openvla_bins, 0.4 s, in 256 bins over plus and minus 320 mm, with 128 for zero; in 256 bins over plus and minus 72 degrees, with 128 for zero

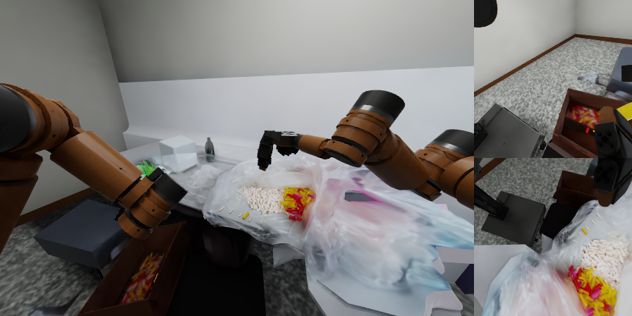R 110 27 626, -32 90 31, -39 17 -90, 73, tips -94 -69 153, -121 -146 155, -95 -163 153, -37 -90 42, -19 -109 34. L -409 242 612, -42 91 1, -83 -39 39, 33, tips -93 75 148, -106 126 145, -66 124 145, -37 90 42, -19 109 34. Base. Camera 570, 0 -93 -38

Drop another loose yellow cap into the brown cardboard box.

128 128 128 128 128 128 123 128 128 128 128 128 128 128 128 128 128 128 128 128 128 128 124 128 123 128 122 128 54 128 128 128 128 128 128 128 128 128 128 128 128 128 128 128 128 128 128
